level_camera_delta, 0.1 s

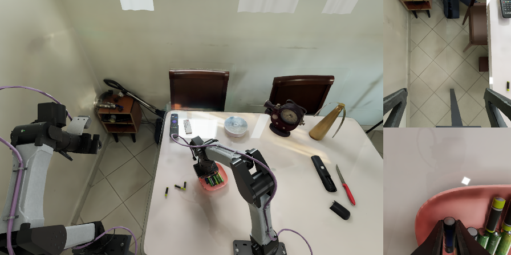R 68 861 415, 0 100 0, 92 0 38, 13. L -389 580 402, 1 88 48, 100 2 -5, 90. Camera 885, 0 76 64, 100 0 0

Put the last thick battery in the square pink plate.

R500500500500500500515 L500500500
